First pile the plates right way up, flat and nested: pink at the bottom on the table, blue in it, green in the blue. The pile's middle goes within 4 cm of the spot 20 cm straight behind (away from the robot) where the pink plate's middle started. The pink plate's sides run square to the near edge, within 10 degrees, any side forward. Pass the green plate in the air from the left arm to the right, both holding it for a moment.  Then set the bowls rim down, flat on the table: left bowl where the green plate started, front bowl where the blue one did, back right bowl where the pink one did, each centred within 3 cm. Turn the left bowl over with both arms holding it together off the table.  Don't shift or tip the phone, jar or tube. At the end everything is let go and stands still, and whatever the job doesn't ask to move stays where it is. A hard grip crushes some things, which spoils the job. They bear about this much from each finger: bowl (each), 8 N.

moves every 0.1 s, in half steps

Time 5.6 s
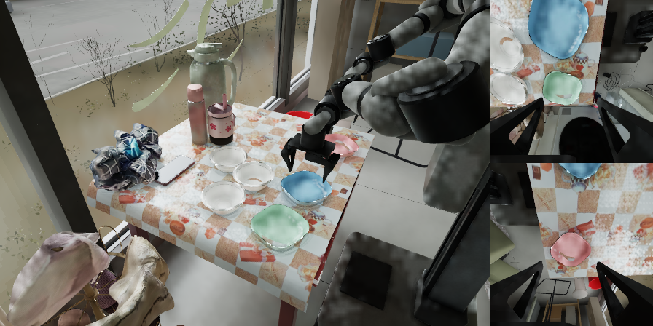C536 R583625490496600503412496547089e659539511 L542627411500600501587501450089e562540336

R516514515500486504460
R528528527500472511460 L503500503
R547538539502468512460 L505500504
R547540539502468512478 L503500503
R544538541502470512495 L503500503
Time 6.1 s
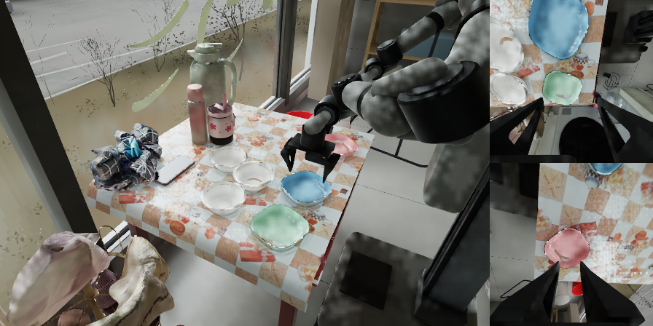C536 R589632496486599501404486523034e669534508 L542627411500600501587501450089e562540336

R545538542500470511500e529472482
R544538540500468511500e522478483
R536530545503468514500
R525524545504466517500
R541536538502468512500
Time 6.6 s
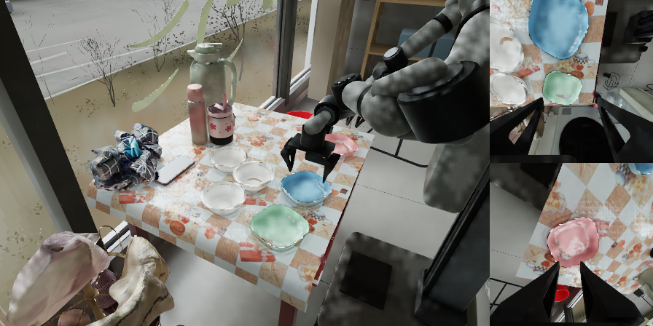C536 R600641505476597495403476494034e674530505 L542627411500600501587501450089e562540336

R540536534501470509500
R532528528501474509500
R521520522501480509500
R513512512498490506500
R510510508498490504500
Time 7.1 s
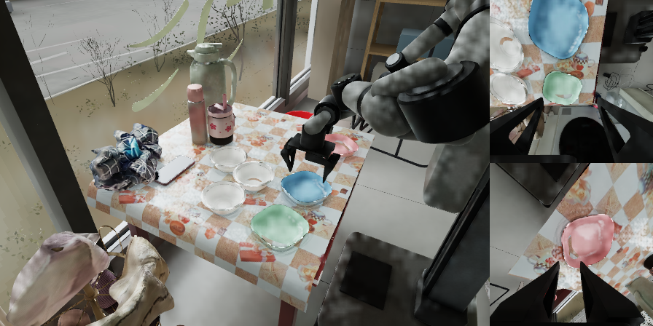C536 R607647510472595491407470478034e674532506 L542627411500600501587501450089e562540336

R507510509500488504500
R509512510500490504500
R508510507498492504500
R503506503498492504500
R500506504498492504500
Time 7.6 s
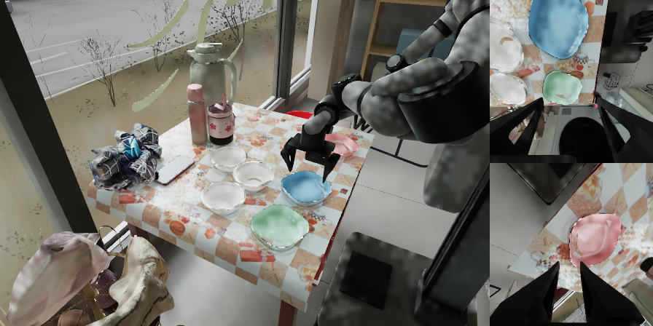C536 R610649513469595490410468471034e674533506 L542627411500600501587501450089e562540336

R501506503498492504500
R501508503500492504500
R502506501499494502500
R499504497
R494500498
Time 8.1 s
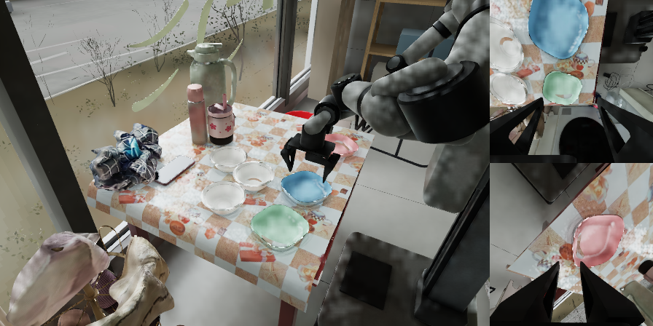C536 R611651514469594489411467467034e673534507 L542627411500600501587501450089e562540336

R494500498
R494500498
R494500498
R496500498
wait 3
R486522497
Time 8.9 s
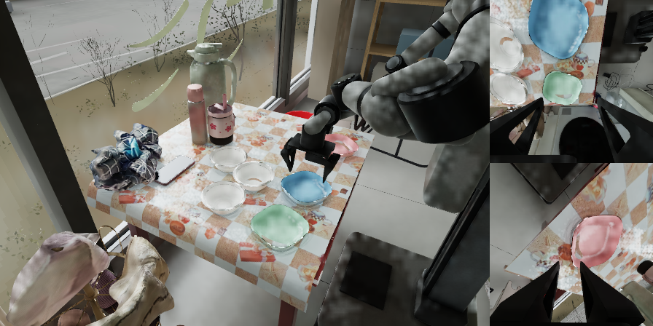C536 R610651514469594488412466467034e673535507 L542627411500600501587501450089e562540336

R476544495499498502500
R475556488
R479552487
R485540494
R487530499
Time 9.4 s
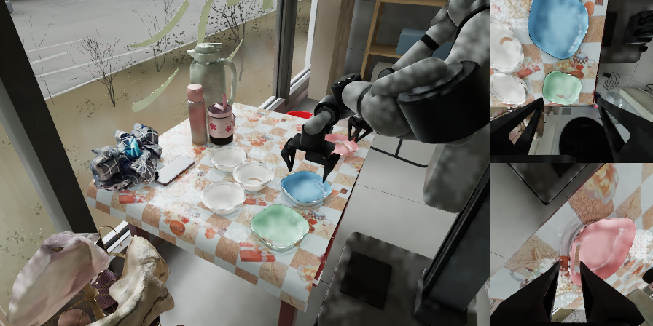C536 R606662512468594486412466466034e668544510 L542627411500600501587501450089e562540336

R491520501502502501488
R496512500502502501488
R497504501502500501472
R498502504502500501480
R498500504502502501492
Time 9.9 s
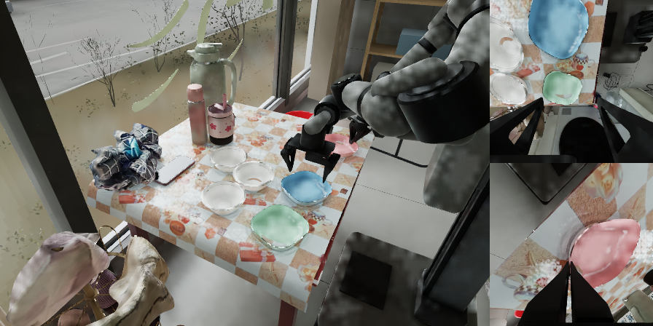C536 R605664512468594487413465466002e667546511 L542627411500600501587501450089e562540336

R500502504
R500502504
hold
R501482503
R501462503
R491436505
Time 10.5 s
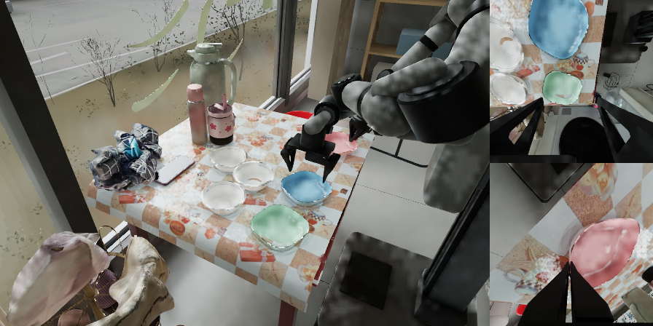C536 R604660512467594488412465467002e668543510 L542627411500600501587501450089e562540336

R484420508
R488446504
R497476503
R503496499
R503498497
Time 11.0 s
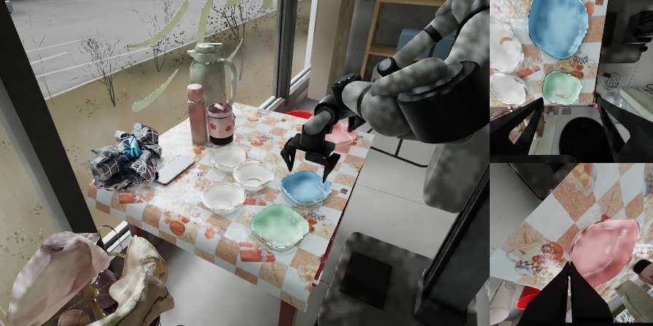C536 R602652514466594489413465467002e670538509 L542627411500600501587501450089e562540336

R503498497
R503498497
R503498497
hold
hold
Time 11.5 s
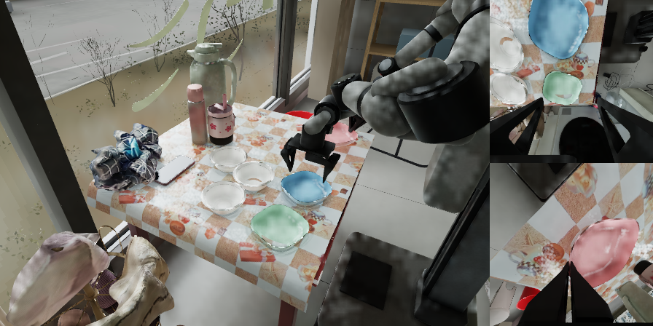C536 R602652513467594489412465467002e670537509 L542627411500600501587501450089e562540336

hold
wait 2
R474504507500514500499
R445508514500530500499
R427510516501536503499
R419510513500534504499
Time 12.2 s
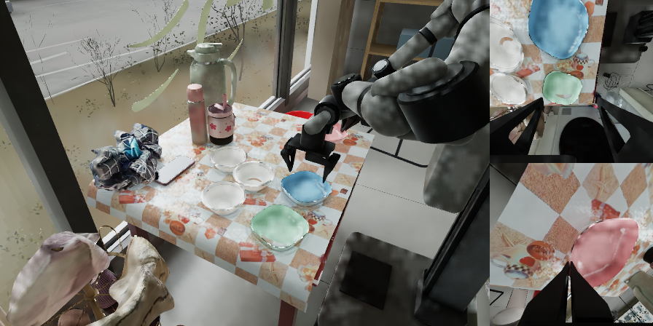C536 R595653516466594494408466482002e668540510 L542627411500600501587501450089e562540336

R427512514499536502499
R427514514499536502499
R426512513498536504499
R427514514499536502499
R429514514499536502499
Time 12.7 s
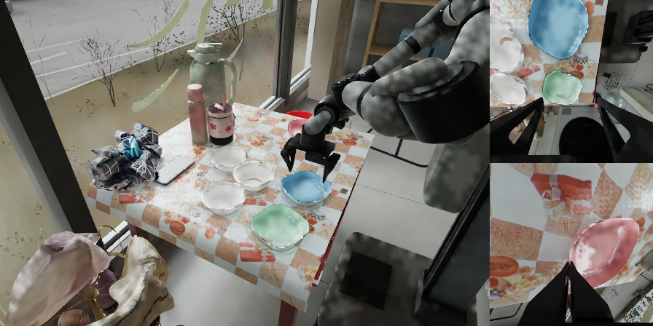C536 R578655519464593504407464512002e660549512 L542627411500600501587501450089e562540336

R427514514501536503499
R435518512501532503499
R440522510499530502499
R456528508497524501499
R465530505500518500499
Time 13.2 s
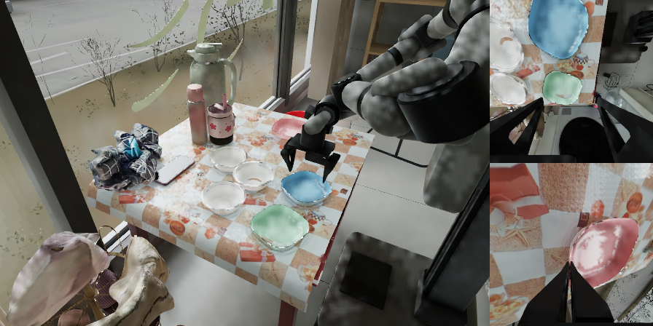C536 R562660522465593514415462537002e649560512 L542627411500600501587501450089e562540336

R482532501500510500499
R492532499
R498518504500502500514
R498506506502500501513
R496502505502500501511
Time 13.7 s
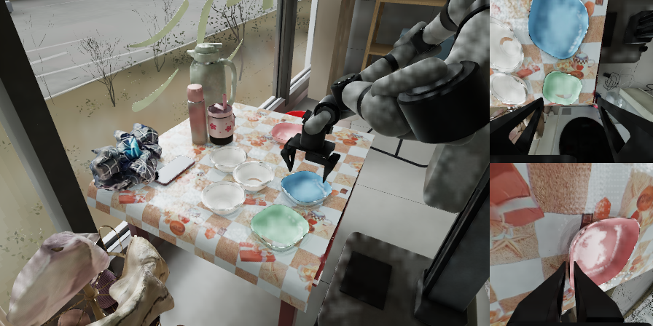C536 R561664522467593515416464540013e647565511 L542627411500600501587501450089e562540336

R496502505
R497500503
R497500503
R504480495502498501500
R512462487
R516452466502488501521
R519458454502480501521
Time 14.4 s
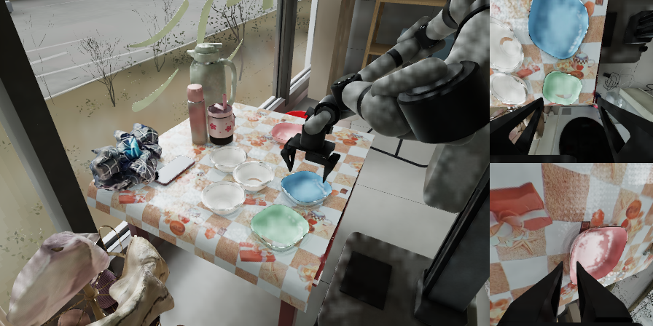C536 R562659518465593514415463537022e649561512 L542627411500600501587501450089e562540336

R514476467500484500513
R510484461500482500500
R508486443503476499500
R510486439501476498500
R509490437499474497500
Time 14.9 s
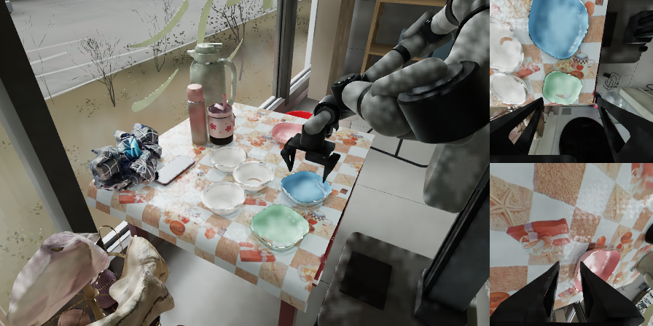C536 R565656505464593508409463521034e652556512 L542627411500600501587501450089e562540336

R505488435501472498500
R507488434501474498500
R507490434500474500500
R504488431500470500500
R506490433501472498500
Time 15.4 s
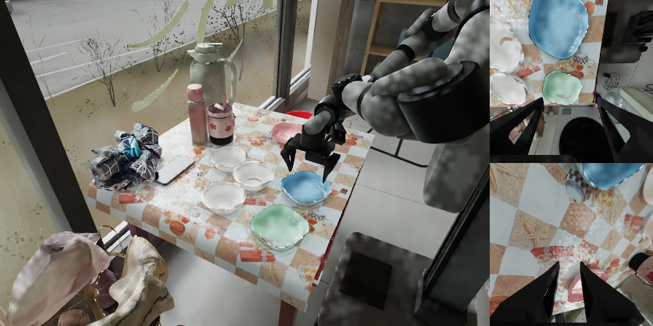C536 R567654489464593499407464497034e651554512 L542627411500600501587501450089e562540336

R504488431501472498500
R504488426500470500500
R505490429498472499500
R505490429499472497500
R504488431501472498500
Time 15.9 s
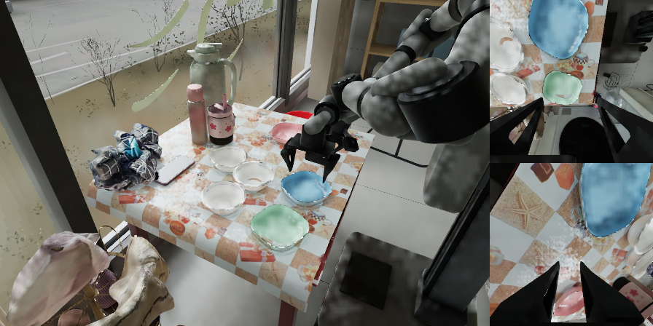C536 R569653472467594491410466475034e649554511 L542627411500600501587501450089e562540336

R504488431500474500500
R502492458500484500500
R502494468500486500500
R502494468500486500500
R506496464501486498500
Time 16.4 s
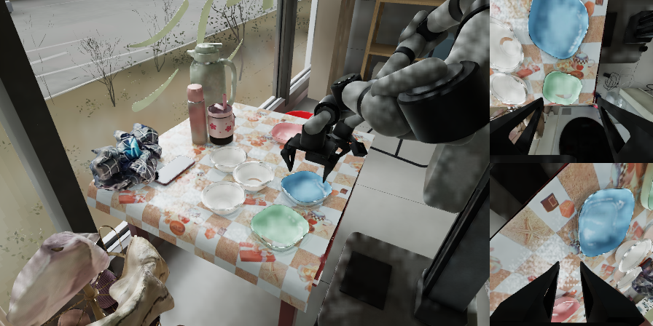C536 R570652462469594486414466462034e646555511 L542627411500600501587501450089e562540336

R504494469501488498500
R502494475500490500500
R501494481500492500500
R503496482500494500500
R503496482500494500500
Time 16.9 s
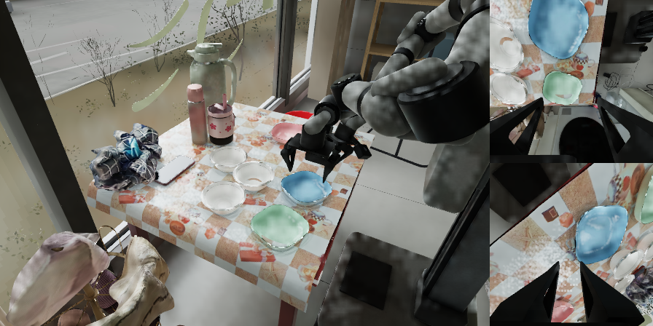C536 R570651458470594485416466457034e644556511 L542627411500600501587501450089e562540336

R502496484500494500500
R503496486501494498500
R503494486501494498500
R502496490
R501496492
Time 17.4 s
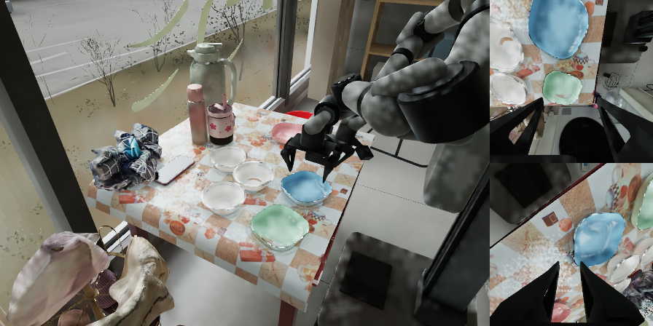C536 R570651455471594484418466454034e643556510 L542627411500600501587501450089e562540336

R502498496
hold
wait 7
R485522494499496502500
R469544492499492502500
R471558491
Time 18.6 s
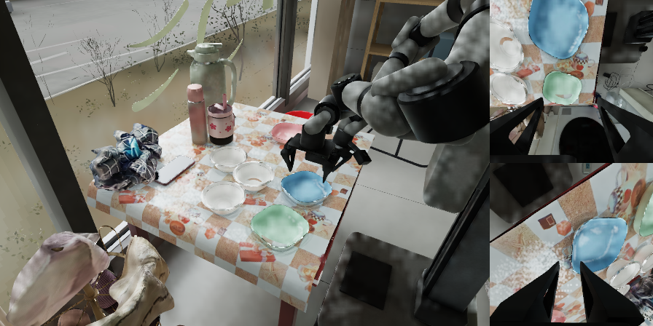C536 R568656453472594483420467450034e640559509 L542627411500600501587501450089e562540336

R476552490
R486540486 Le501480509
R489534491 Le500478511
R491520496499502502488 L493498501
R492514499499502502488 L494496504
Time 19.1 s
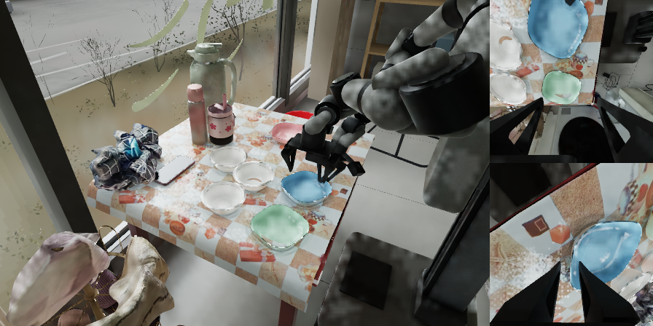C536 R565663451472594482420467449025e636566507 L542627411500600501587500451089e562538337

R494506500499502502471 L498520478504508506460
R494504504499502502480 L497540455510516513460
R496502505499502502492 L500546442507510509460e535470471
R498504504 L501546440507510509480e535472478
R498504506 L488540445511514515500
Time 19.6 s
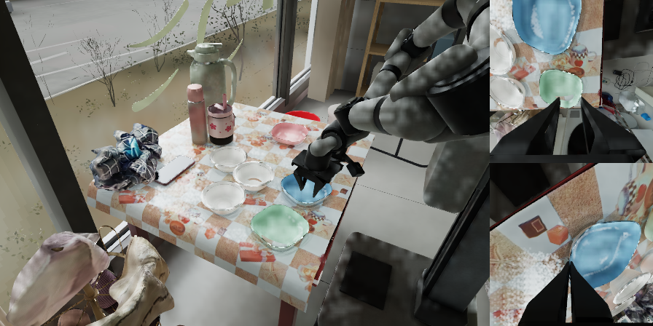C536 R565664451472594482420466450002e636567507 L542635404492599511578513439034e568535332

R498504506 L489532452509512515500
R500488506 L499544439506508511500
R500476506 L500544446508512512500
R500470504 L502542442507510509500
R498476504 L501526461503504503500
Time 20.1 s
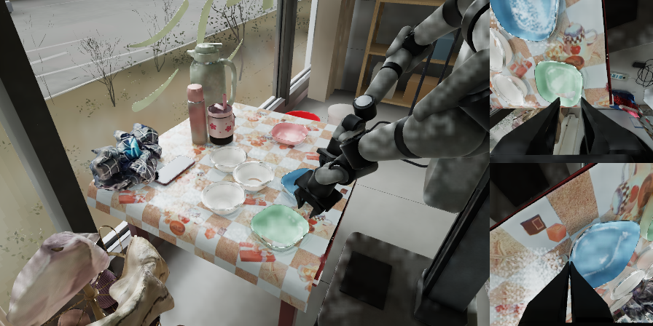C536 R564661451471594481421466450002e636565508 L540643393482597519569526432034e574533328

R500476506 L501520470503504503500
R501474509 L502520475505506504500
R498472510 L505524467505504504500
R498476510 L504522469503502503500
R499480508 L505516478
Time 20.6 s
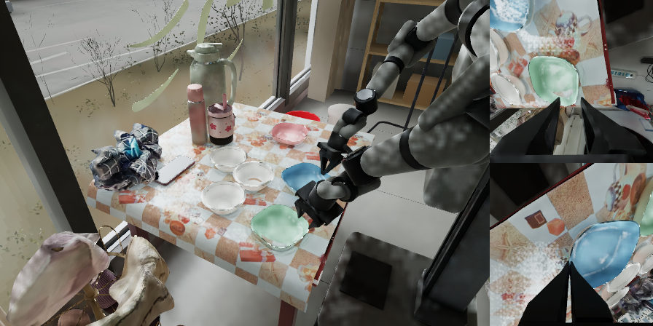C536 R564656452471594482420466450002e638562509 L539647389479595524564532430034e575533327

R498482504 L506514481502502501500
R499484502 L505512483
R498484504 L504512480502500501500
R500484504 L503510482
R500484504 L505510483502500501500
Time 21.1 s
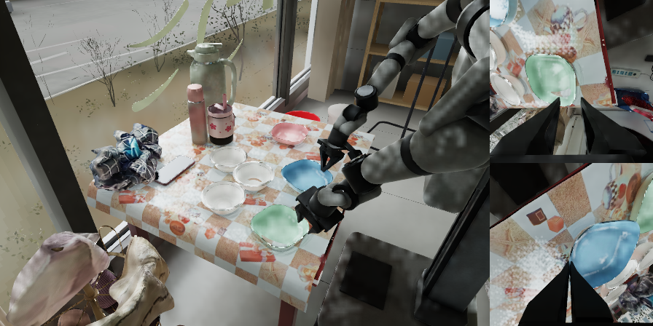C536 R564653453471594482420466451002e638560509 L539649387478594526561534429034e575534326

R499486502 L506510485
R499490502 L505508487
R500494500 L505506489
R500494500 L504504491
R501494498 L506502491
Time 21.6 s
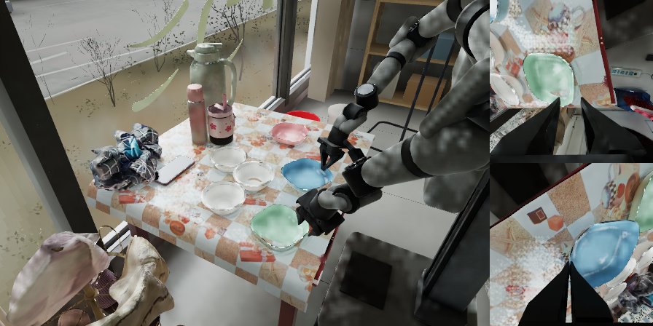C536 R564653453471594482420466451002e639559509 L539650386478594526561534429034e575534326

R500496500 L505502493
L502500494
L496498498
hold
hold
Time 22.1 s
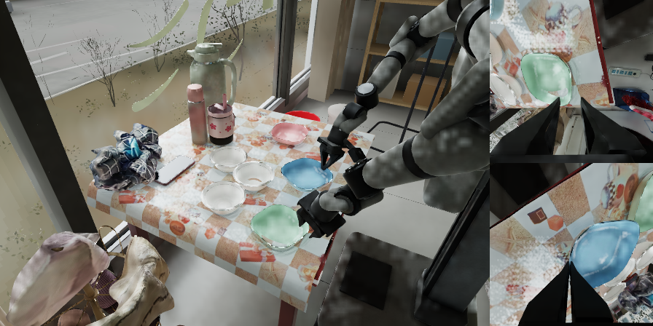C536 R564652453471594482420466450002e639558510 L540650385478594526561534429034e574534327

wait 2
R499494530500514500499 L496520500
R497490559500526500499 L488540502
R496492568500528500499 L490544503
R497494566499528502499 L495536517
R495492565499530502499 L491536516
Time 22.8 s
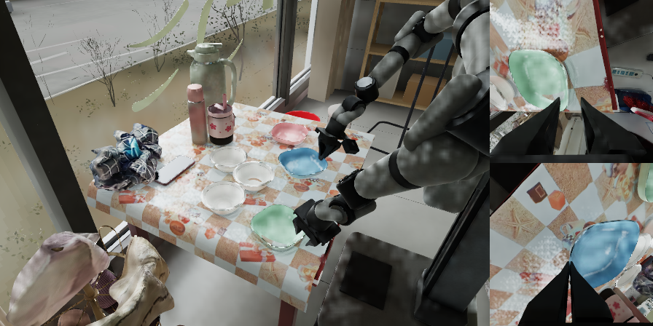C536 R564650466469594488412467467002e644555511 L538658384478594525561534429034e571539328

R495492561499528502499 L489532511
R499494562499528502499 L494526510
R500494565499530502499 L495522511
R499494560500528500499 L494518509
R499494562500528500499 L497514507502500501489
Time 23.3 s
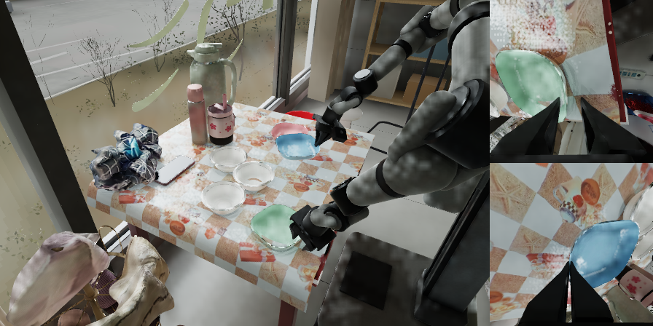C536 R563647482467594495406467489002e649552512 L537663386478594526561534429032e568544330

R499496566499530502499 L495508507501500503489
R500498563501528503499 L496506505499500502493
R500498563500528500499 L496504505500500500479
R500498569500530500499 L497502503500500500479
R498496568502528501499 L497502501500500500491
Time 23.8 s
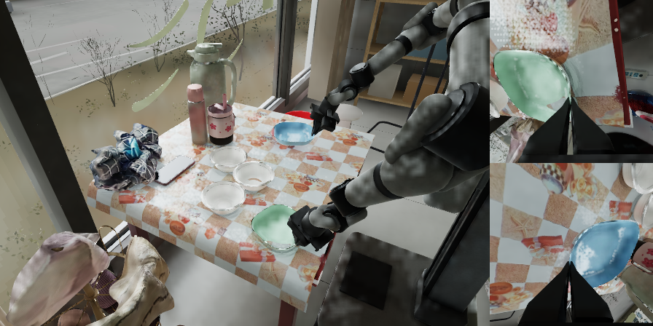C536 R562645496466594502407466511002e651551512 L536664386477594526561534429002e567545331

R502498570502528501499
R502498570500532500499
R503498568503528499499
R502502564503526499499 L502486501
R502506553500524500499 L501474503
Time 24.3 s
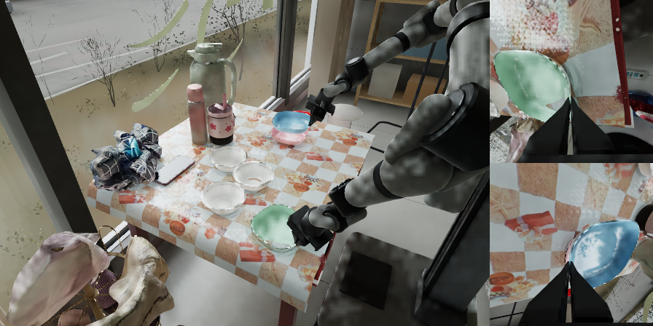C536 R561643511468594510411467532002e652550513 L536664387477594526561534429002e568545330

R500506552500524500499 L501468503
R501506529500514500499 L499476502
R502514516500508500499 L502476501
R501518509 L504474506
R502518512502506501499 L501470509
